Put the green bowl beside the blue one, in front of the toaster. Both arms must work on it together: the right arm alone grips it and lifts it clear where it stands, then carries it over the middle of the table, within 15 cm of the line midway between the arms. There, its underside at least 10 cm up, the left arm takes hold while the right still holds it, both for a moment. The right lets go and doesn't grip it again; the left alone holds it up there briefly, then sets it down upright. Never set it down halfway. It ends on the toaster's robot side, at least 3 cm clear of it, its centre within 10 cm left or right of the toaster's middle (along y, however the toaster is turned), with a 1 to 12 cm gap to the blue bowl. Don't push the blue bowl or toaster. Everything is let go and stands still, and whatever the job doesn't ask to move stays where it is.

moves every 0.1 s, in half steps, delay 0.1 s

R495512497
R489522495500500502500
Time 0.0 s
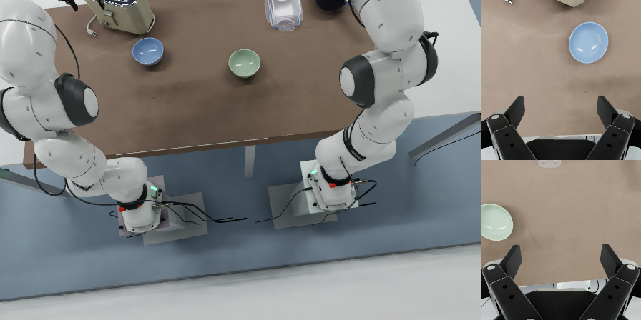C573 R553685464506600504600494505088e582650353 L369698446501600497600500506088e383651332

R476548489499498504500
R466570485499498508500
R469560482499498508500
R466564472499500508478
R465566466501500510478
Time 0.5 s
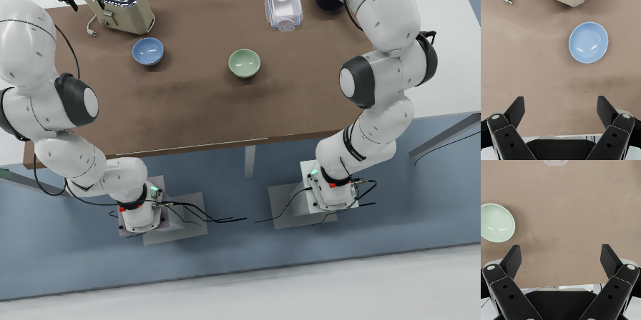C573 R549694465504600502600496507088e581650352 L369698446501600497600500506088e383651332

R465560464502500512479
R462568461502500514495
R460574461500500514500
R469558464500500512500
R467564464500498514500
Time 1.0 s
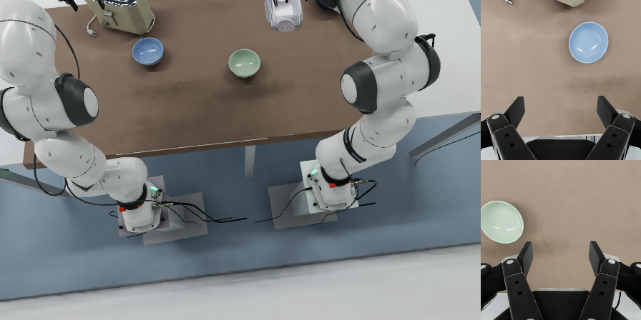C573 R542708461498600500600502509066e582649348 L369698446501600497600500506088e383651332

R465566466500496518500
R461574465501496522500
R461578465499494522500
R463578465499492522500
R463576465499492522500
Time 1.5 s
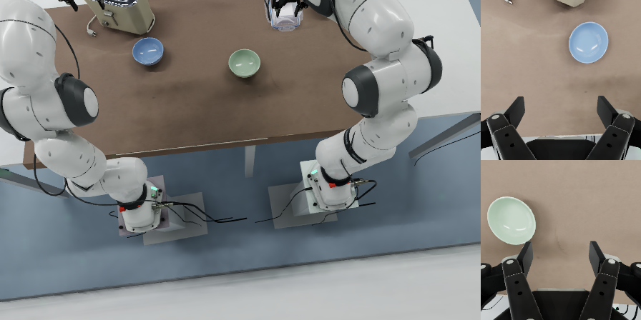C573 R535723458487599498599513510066e582648346 L369698446501600497600500506088e383651332

R463576467499492522500
R463574467501494522500
R463574469501494520500
R464576471501494520500
R462576473500494518500
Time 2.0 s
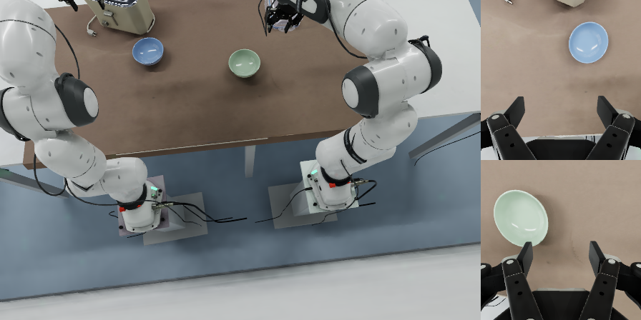C573 R528738454476597495596525514066e582648346 L369698446501600497600500506088e383651332

R462578477500494518500
R461580481500496514500
R462578485500496512500
R468558490501498510500
R471550494501498508500
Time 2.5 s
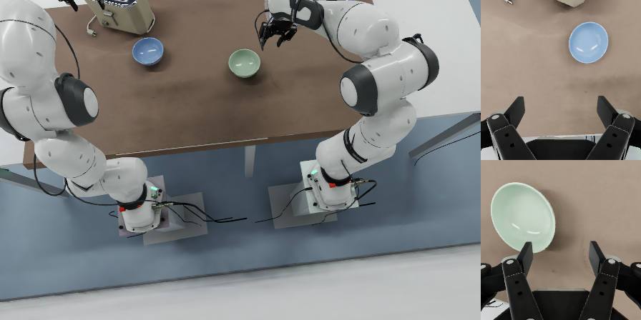C573 R523751450470595494594531515066e581649348 L369698446501600497600500506088e383651332

R475540495503498508500
R477536495503498506500
R479532495503498506500
R481528497503498506500
R484522498503498506500
